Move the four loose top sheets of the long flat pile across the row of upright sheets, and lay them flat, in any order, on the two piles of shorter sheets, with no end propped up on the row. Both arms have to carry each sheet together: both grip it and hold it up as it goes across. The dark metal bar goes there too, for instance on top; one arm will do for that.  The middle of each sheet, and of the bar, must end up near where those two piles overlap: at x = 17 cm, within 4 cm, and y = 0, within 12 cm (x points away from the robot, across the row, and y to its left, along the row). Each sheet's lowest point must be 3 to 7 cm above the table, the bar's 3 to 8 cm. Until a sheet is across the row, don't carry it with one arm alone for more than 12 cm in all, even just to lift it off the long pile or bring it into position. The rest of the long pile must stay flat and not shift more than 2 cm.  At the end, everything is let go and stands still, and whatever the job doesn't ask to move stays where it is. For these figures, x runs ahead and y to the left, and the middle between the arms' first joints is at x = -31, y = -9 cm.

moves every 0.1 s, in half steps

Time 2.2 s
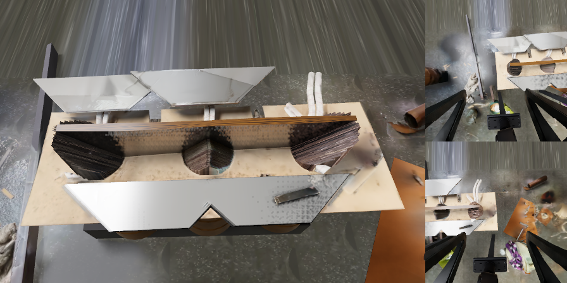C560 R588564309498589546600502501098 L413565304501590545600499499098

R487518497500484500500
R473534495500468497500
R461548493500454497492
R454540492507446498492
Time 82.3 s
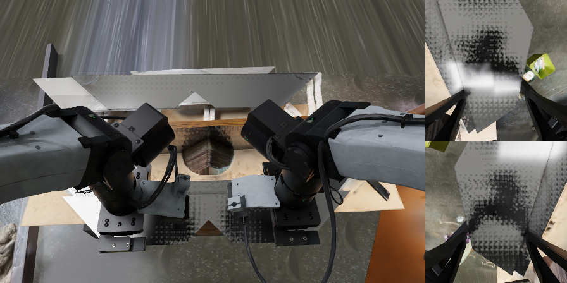C560 R532636287499600493495507600097 L467636285501600493504493400098

R511496493508502497500 L501498496509500502500
R511496493511500496500 L501500498511500502500
R511498493514500496500 L500502500516500503500
R510498495517502496500 L502502501520498504500
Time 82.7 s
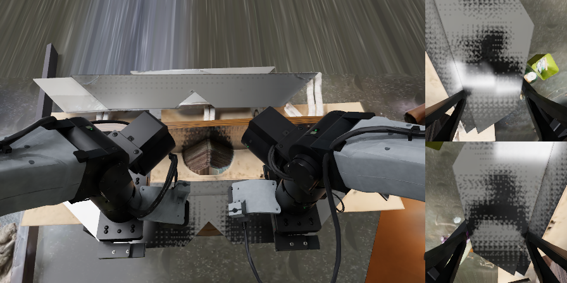C560 R532636287499600498495502600097 L467636284500600497504497400098

R510498498520502496500 L500502506521498503500
R510498501521502497500 L501504508523498504500
R510496503515502497500 L501500511519498503500
R509494505510502498500 L501498514513498503500
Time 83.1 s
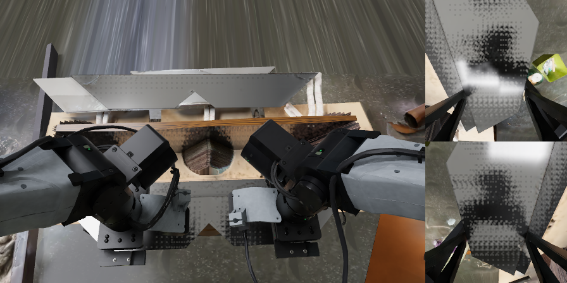C560 R532637286499600505495495600097 L467637283500600504504504400098

R509492505505502497500 L501496514509498502500
R509490505505502497500 L502496513509498502500
R500500500500500500500 L500500500500500500500
hold
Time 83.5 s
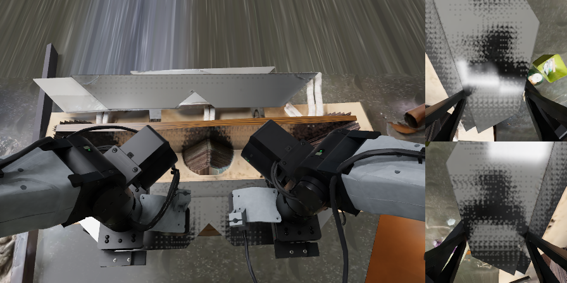C560 R532637286499600505495495600097 L467637283500600504504504400098

hold
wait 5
R500500500500500500472 L500500500500500500472
R500500500500500500472 L500500500500500500472
R501500498500500500479 L498500499500500500479
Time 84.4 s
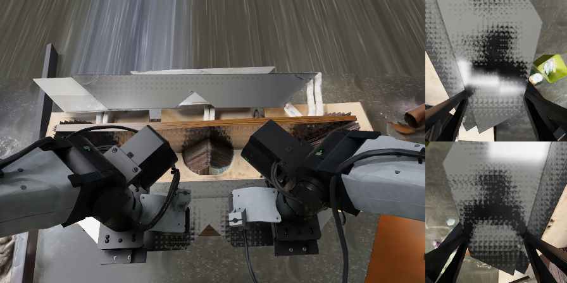C560 R532637286498600506495494600092 L467637283500600505504505400092

R501500498500500500479 L500500500500500500479
R501500498500500500479 L500500500500500500479
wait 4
R500468497 L500468497
R501436496 L500438497
R498396511 L498398511
R498362533504500498490 L498364533504500501490
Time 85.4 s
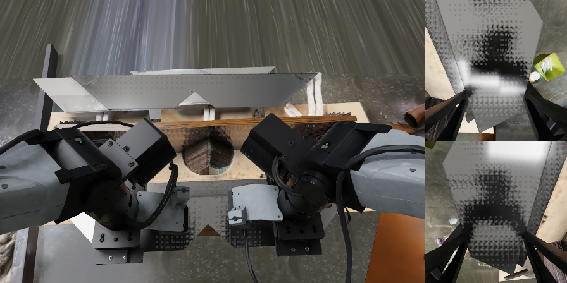C560 R531631286499600504495496600092 L467630283499600503504503400092

R495356564506500500490 L497358566506502500490
R494364587510500501490 L496364591510504498490
R492394596511500502490 L495396598510504498490
R491430590507500501490 L495432595507504498490
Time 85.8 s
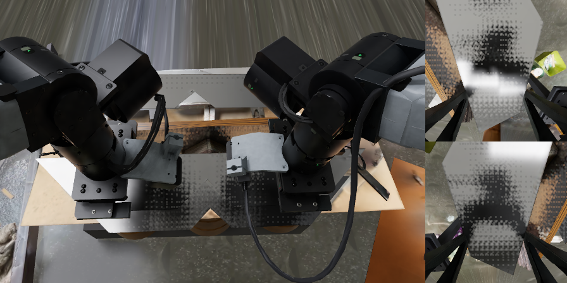C560 R530612298499600509496491600092 L465611295498600508504508400092

R491454587 L497456590504504498490
R494466566 L501468567
R493472570506500500490 L500476571504504498490
R493478576507500501490 L500480579507504498490
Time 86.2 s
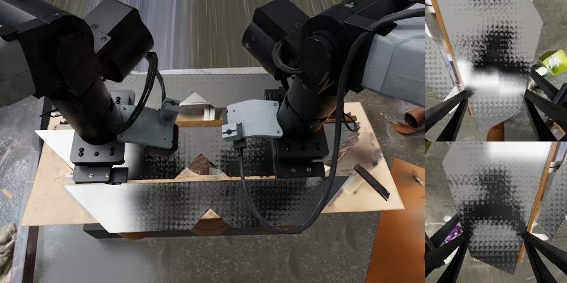C560 R529608308499600509496491599092 L464608306498600508503508400092

R490482594507500501490 L498484598508504499490
R493484579507500501490 L500486579507504498490
R492484580510500501490 L501486582510504498490
R492482586510500501490 L500484589510504498490
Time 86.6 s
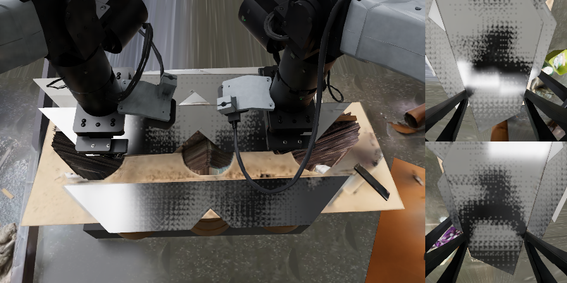C560 R527608319499599510497490599092 L462608317498600509503509400092

R491482603513500500490 L498484607513504498490
R492486586513500500490 L501488588513504498490
R494494581511500502490 L502496584511504499490
R495496585513500500490 L501498588513504498490
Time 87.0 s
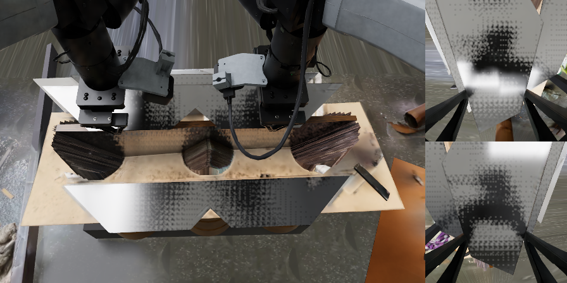C560 R526608330499599513497487599092 L461608328498599512502512401092

R492500604514500502490 L501502606514504499490
R491516606513500500490 L500518608513504498490
R492524601510500501490 L501528603510504498490
R495526585510500501490 L503528589510504498490
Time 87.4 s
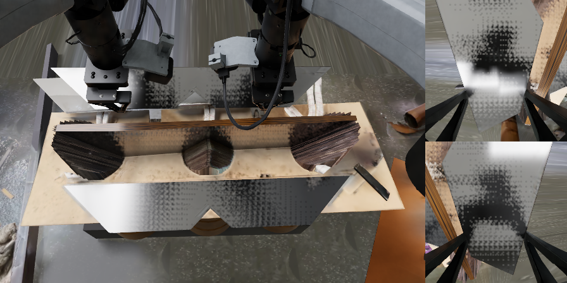C560 R524613344498599515498485599092 L459612342498599514502514401092

R498532567504500501490 L507536569504504498490
R501532548500500500490 L507536551500502497490
R500532543500498500490 L508534543498502496490
R501530533497500500490 L507532535
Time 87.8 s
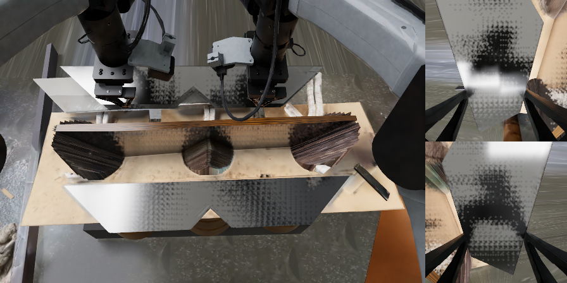C560 R524620350499599513498487599092 L459619348498599512502512401092

R503516524 L508520525
R502512520497500500490 L507514519498502496490
R504510517 L510512519498502496490
R505512515497500500490 L510516519497502497490
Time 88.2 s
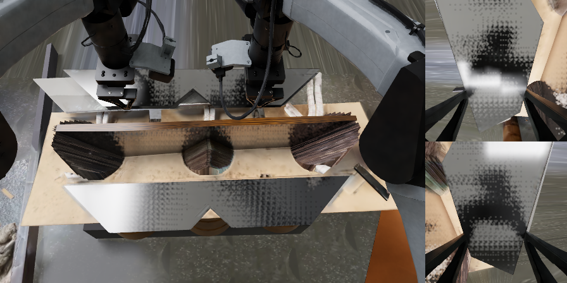C560 R524622351499599511498489599092 L459622350498599510502510401092

R504516511494500500490 L510520513495502496490
R502518510 L507520511494502498490
R502518510494498500490 L505520510494502498490
R503512508 L507514511
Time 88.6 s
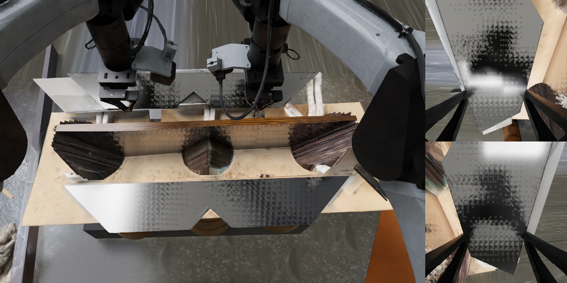C560 R524625351499600508498492600092 L459625350498600507502507400092

R505508510 L508510509
R503502508 L508504509
R503500508 L507500511
R503500508 L507500511
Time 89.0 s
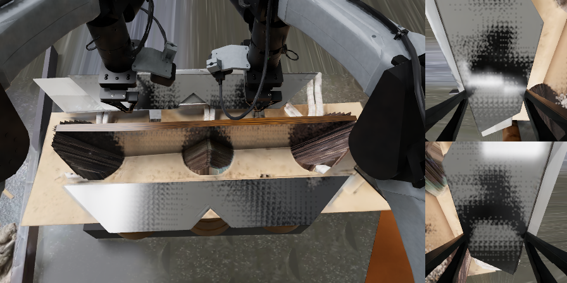C560 R524626351499600507498493600092 L459625350498600506502506400092

R503500508 L507502511
R503500508 L506502508
R502500504 L506500505
L505500504
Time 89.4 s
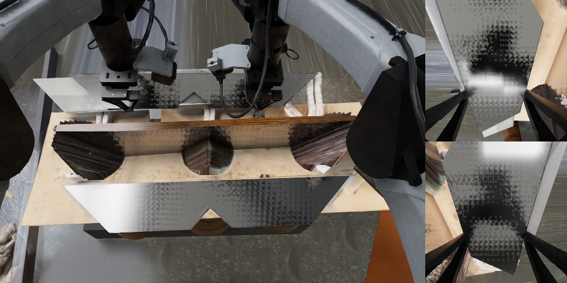C560 R524626352499600507498493600092 L459626351498600506501506400092

L503500503
hold
L504500501
L504500501
hold
hold
L504500501
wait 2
R500498500500500500514 L503500503500500497514
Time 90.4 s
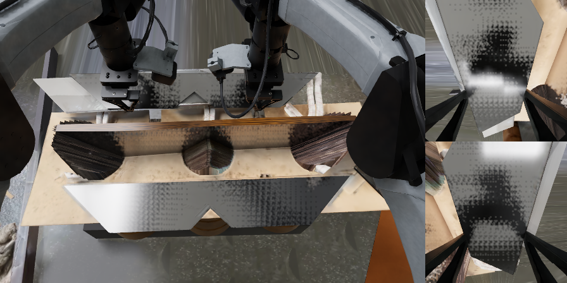C560 R524626352499600507498493600092 L459626351499600506501506400092

R500498500500500500507 L502500501500500497507
R500498500500500500506 L502500501500500497506
L496500502
L492500503502498507500
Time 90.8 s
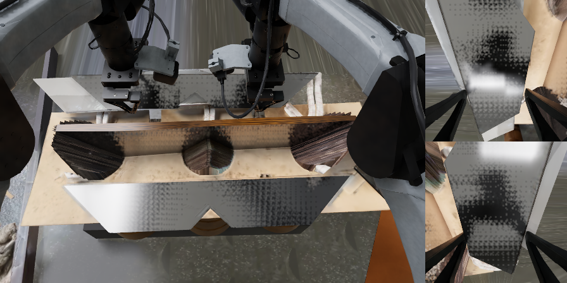C560 R524626352499600507496493600097 L461626350502600505500505400098

L492500503502496507500
R498468499507504501500 L490470502510496506500
R500436497513504500500 L489440501516496506500
R500404482518504500500 L489408482523494507500
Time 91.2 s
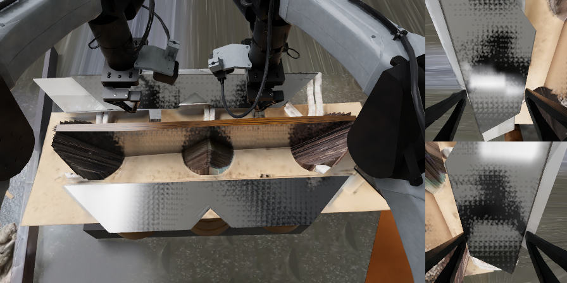C560 R525625352499600507496493600097 L461625350502600506500506400098

R503370466525504498500 L490374465529492506500
R518364442526510501491 L484362444526494504500
R529374430523516504491 L482372435520494504500
R546410437518524510486 L468410436510494503500
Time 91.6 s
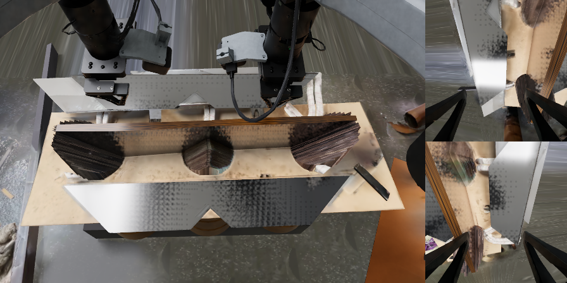C560 R528608340498599512499488599087 L460607343502599516500516401098

R556436453516530511491 L457444437500494506500
R558456466512532513495 L451464437495494506500
R564464471513536516491 L451468434492496506500
R563464470513536519491 L444462436493496505500
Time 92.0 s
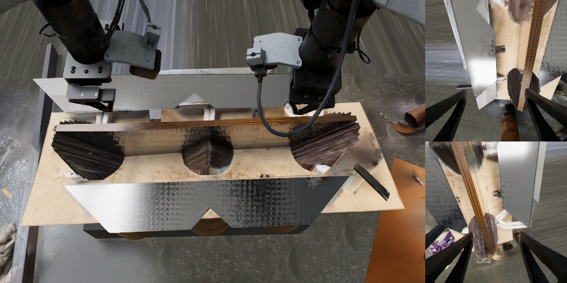C560 R539603331497599513514487598074 L456603336501599515501515401098

R561464463513536522495 L441458436495496506500
R535466480514526517500 L454464450496498505500
R535474477514524517493 L459470449496498505500
R539484470511524518493 L461476448493500505500
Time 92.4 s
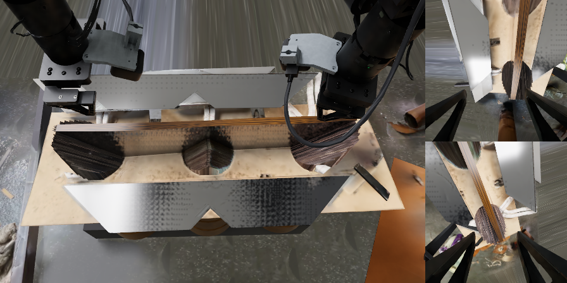C560 R548601325493598516528487595067 L451600331501599514502514401098

R553490453510528519500 L457478439493500505500
R542480470511524515500 L462474449
R536480473514522515495 L465474449
R539488470513522516495 L465474452496500502500
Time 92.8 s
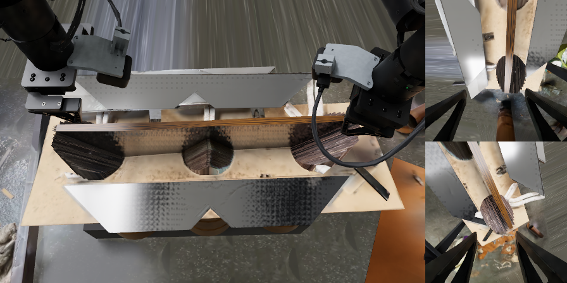C560 R557600317489598517540488591062 L447598327500599512502512401098

R554498452510524516500 L463478448495498503500
R543490468510520513500 L468480454
R538490472512520513494 L471482451
R540496469511520515494 L469482450496500502500
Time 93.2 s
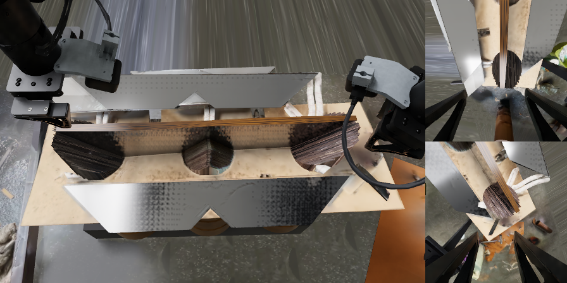C560 R565601309486597520551490586057 L444597324499599511502511401098

R554504452508524515500 L465480449
R540496466511518512500 L470480456
R536500467512516513493 L471480451494500500500
R540510463508518515493 L469482444492500501500
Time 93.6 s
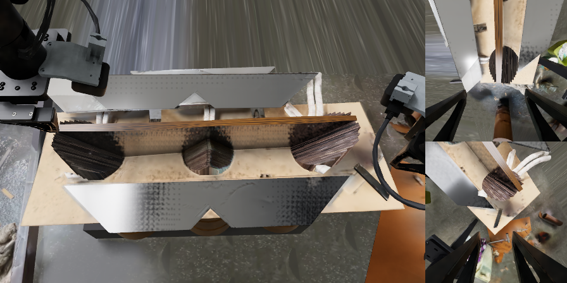C560 R574602302483596522563493578051 L441596321499599511502511401098

R548516457508522515500 L467484440492500501500
R532536475510524516500 L468484433493500499500
R512556495511524518500 L469484429493500499500
R501550511511518515500 L475484439493500499500
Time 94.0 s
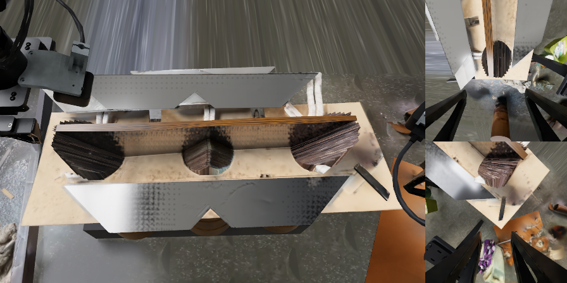C560 R580610294479595523573500568049 L437595315499600509503509400098

R498550530513516509500 L482486450
R499548541516514506500 L488492456
R499558541513512506500 L488494456
R501546535510510506500 L488492458
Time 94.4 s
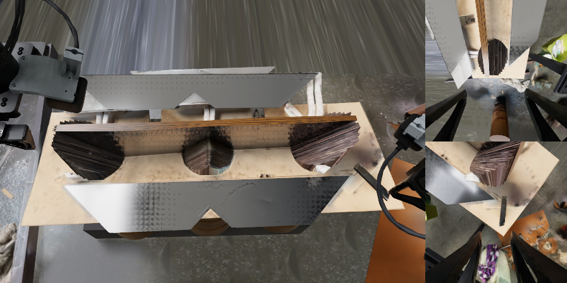C560 R580619296477594525577502564049 L435594313499600508502508400098

R500536537512510505500 L488488461
R500530534513508503500 L488490461
R499530528510508503500 L488492461
R498528524510508503500 L490492462
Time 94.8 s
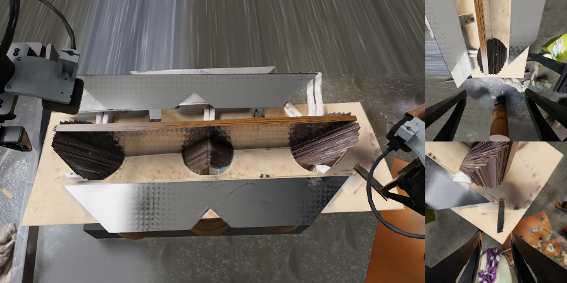C560 R580625299477593528579501562049 L435594312499600509502509400098

R499522523509506502500 L492492464
R497520521509506502500 L492492464
R499518520507506504500 L490492462
R498520517507506504500 L490492462
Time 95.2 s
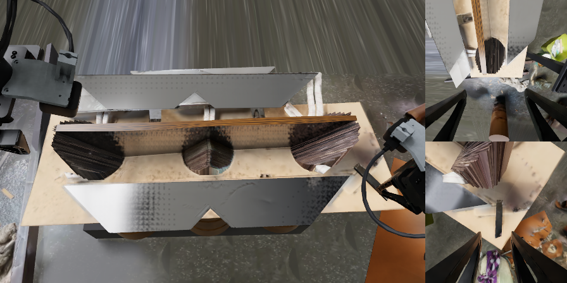C560 R580628300477593529580501560049 L434594310499600508502508400098

R497520516506506502500 L492492469
R495514515506504502500 L497496476
R497508513506504502500 L495498478
R497504510506502502500 L497498479
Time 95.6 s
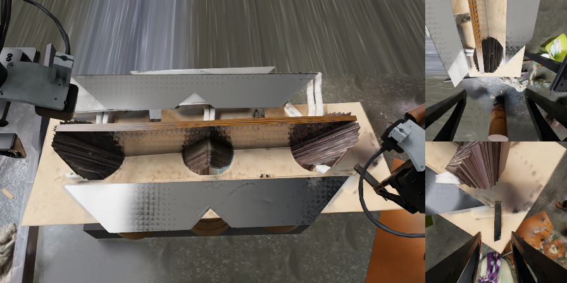C560 R580629301477592530581501559049 L434593309499600507503507400098

R496504507 L496496483
R496504507 L498496490
R496504507 L500500494
R498504506
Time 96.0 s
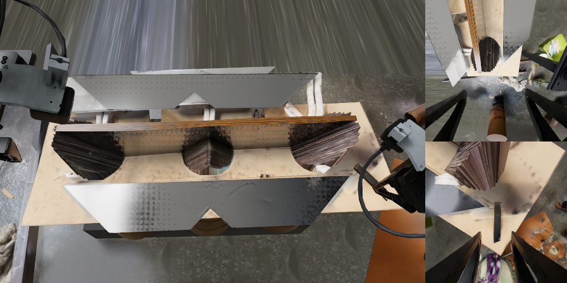C560 R580630302476592531581501559049 L434593307499600507503507400098

R497502503
hold
hold
hold
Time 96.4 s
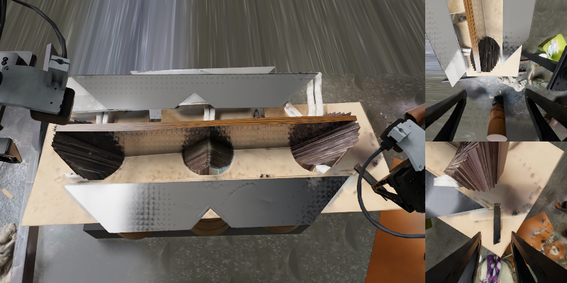C560 R580630302476592532581501558049 L434593307499600506503506400098

hold
hold
R495508509500504500500
R492516519
R490518521500506500500
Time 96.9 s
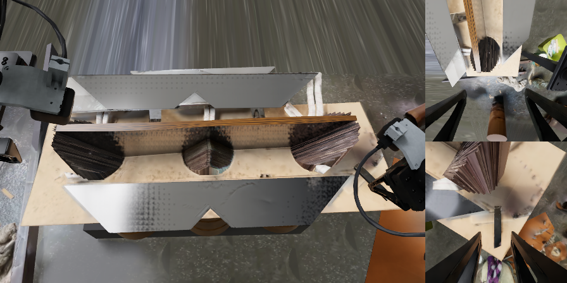C560 R578631303475591532582502558049 L434593307499600506503506400098

R497520516500506497500
R504518511501506496500
R508520507
R509520505
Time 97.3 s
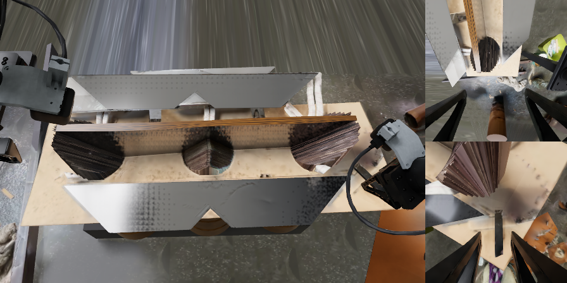C560 R577634305475591532583503556049 L434593307499600506503506400098

R509518505
R509518505
R509518505
R509514502500500494485
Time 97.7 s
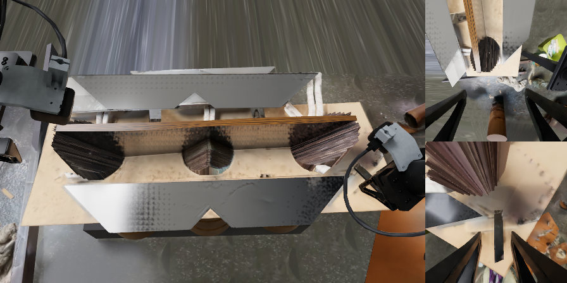C560 R577636305475591533583503556045 L434593307499600506503506400098

R509508502500500494485
R509504502500500494493
R507504501
R507504501
R507504501
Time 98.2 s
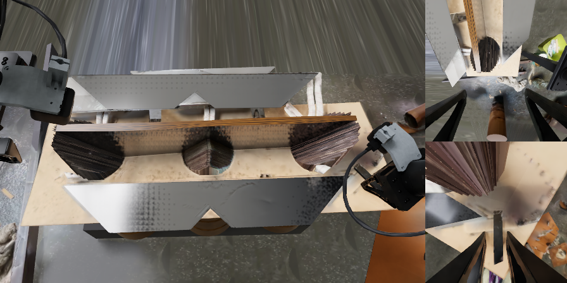C560 R577637305475591533583503556035 L434593307499600506503506400098

R507504501500500494473
R507504501500500494473
R504504498500500497487
R503504497498500499494
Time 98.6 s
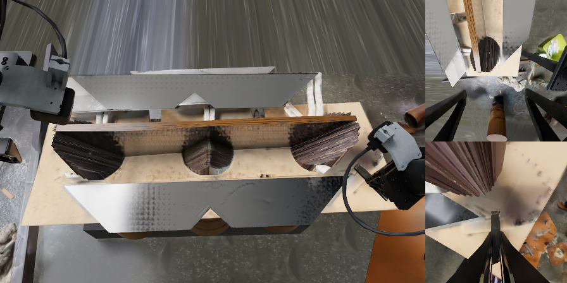C560 R578637306476591534583501556014 L434593307499600506503506400098

R503504497498500499494
R503504497498500499494
R503504497
R503504497
R503504497
R503502497
R503502497
R503504497
R501504496
R501502496
R501468490
R500434484
R500390482
R498354487
R487346500506498502490
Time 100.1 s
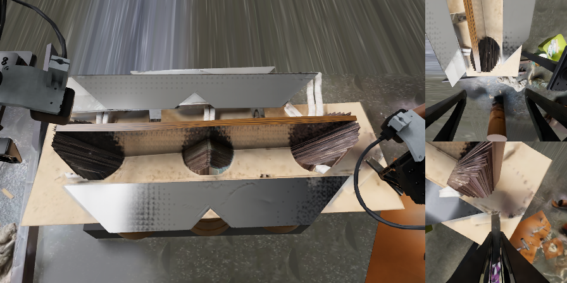C560 R579623305479591535583498555014 L434593307499600506503506400098

R474358496
R449402504495498506490
R432436515492500506490
R424458527495504506490
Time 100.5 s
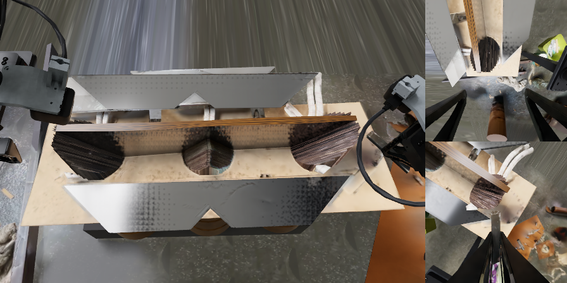C560 R571610309478592533580498559014 L434593307499600506503506400098

R449470522495508506490
R453468533500512506490
R448464545503512505490
R431462556505508504490
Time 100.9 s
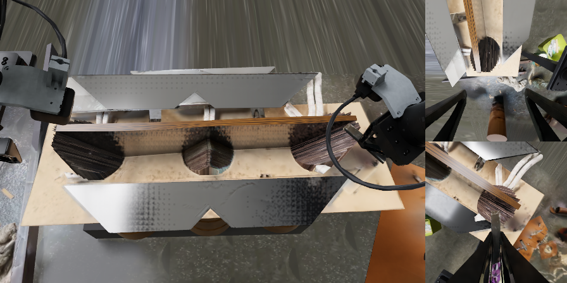C560 R563610313478593530581500559014 L434593307499600506503506400098

R447464547506508505490
R449464551508510507490
R443464557510510506490
R426462568510508506490
